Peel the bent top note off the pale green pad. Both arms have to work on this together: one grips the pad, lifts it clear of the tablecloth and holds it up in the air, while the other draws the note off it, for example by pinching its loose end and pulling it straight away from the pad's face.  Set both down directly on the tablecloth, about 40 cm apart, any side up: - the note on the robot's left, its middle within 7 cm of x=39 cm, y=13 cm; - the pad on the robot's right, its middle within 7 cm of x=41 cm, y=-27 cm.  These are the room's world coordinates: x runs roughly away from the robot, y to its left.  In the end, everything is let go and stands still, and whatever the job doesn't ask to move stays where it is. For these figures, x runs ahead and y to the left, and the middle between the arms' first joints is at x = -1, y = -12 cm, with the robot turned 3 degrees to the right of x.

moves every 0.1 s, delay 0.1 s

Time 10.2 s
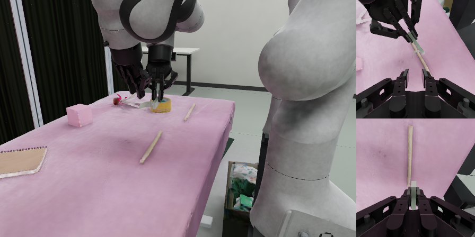C520 R483557448495594466599501489009e583432471 L471545425507589546575525439026e556431349

R499499493 L500503502
R499499497 L499503501
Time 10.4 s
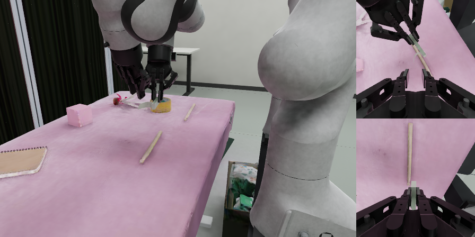C520 R483557447496594466599501489009e584432471 L471546426507588546575526439026e556431349

hold
hold
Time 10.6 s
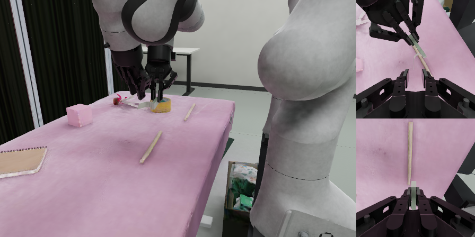C520 R483556446495594466599501489009e584432471 L471546426507588546575526439026e556431349

hold
hold
hold
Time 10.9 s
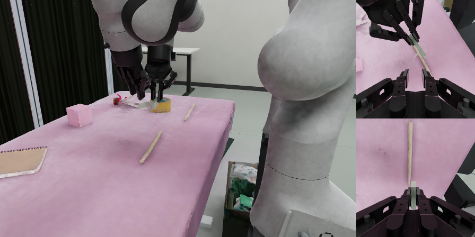C520 R483556446495594466599501488009e584432471 L471546426507588546575526439026e555431349

hold
hold
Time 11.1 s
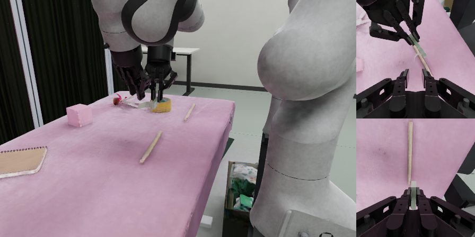C520 R483557446495594466599501488009e583432471 L471546426507588546575526439026e555431349

hold
L500503503
L500507506
L500512509
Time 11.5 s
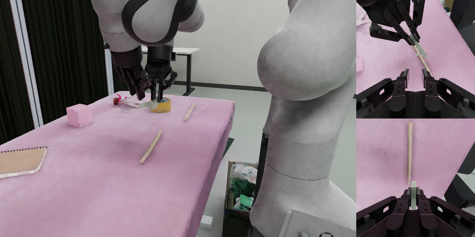C520 R483557446495594466599501488009e583432471 L471547426507588546575526439026e555431350

L500513510
L500510508
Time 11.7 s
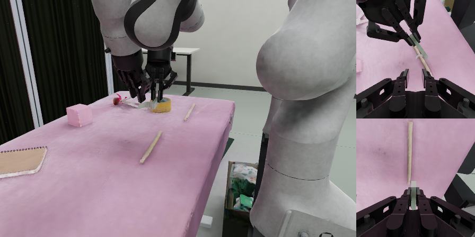C520 R483557446495594466599501488009e583432471 L471550429507588546575526439026e552431352

L500508506
L501507504
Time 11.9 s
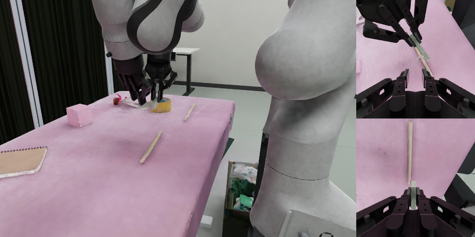C520 R483557446495594466599501488009e583432471 L471552430507588546575526439026e550431354

L501507504
L501505504
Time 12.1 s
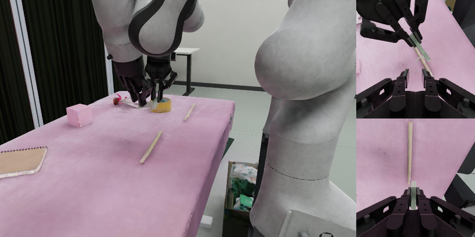C520 R483557446495594466599501488009e583432471 L471553431507588546575526439026e550431355

L500505504
L500506503
